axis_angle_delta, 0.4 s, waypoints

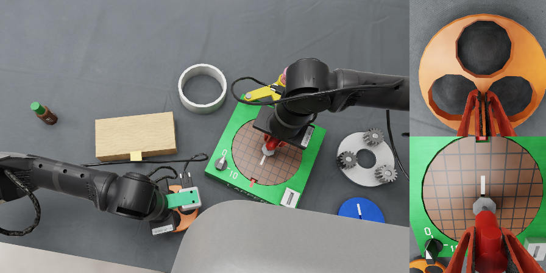R 385 -43 126, -3 0 -100, -32 -95 1, 22. L 225 167 29, 4 -15 -99, -94 -35 1, 4. Camera 160 73 787, 31 4 -95, 13 -99 0

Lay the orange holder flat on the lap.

right position: -2.0 -4.0 3.1; rotation: 0.02 -0.11 0.99 5.5; gripper: 1.0
left position: 3.7 -5.0 6.2; rotation: -0.36 -0.34 -0.87 2.1; gripper: 0.0
